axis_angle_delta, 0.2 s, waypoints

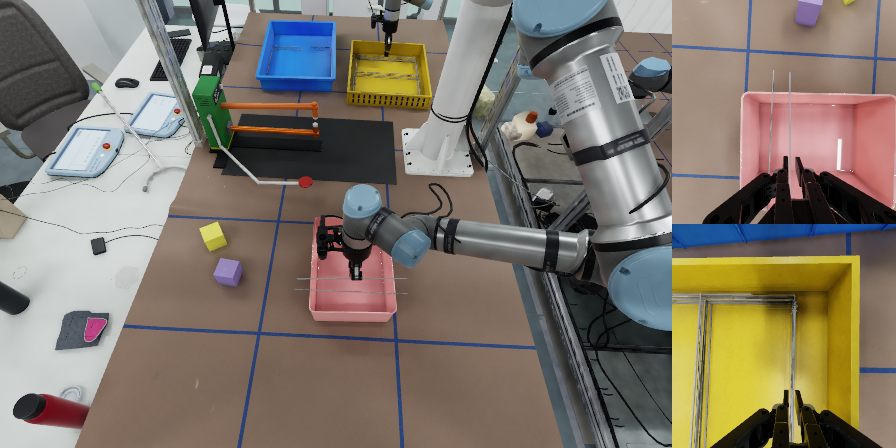R 169 -688 48, 0 3 -100, -3 -100 -3, 14. L 338 657 156, 0 0 -100, 5 -100 0, 16. Camera 386 1100 1007, 1 -58 -82, -100 -4 2

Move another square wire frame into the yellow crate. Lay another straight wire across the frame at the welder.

right position: 2.9 -0.8 5.4; rotation: -0.93 0.32 -0.17 0.3; gripper: 1.4
left position: 0.0 0.0 0.0; gripper: 1.7
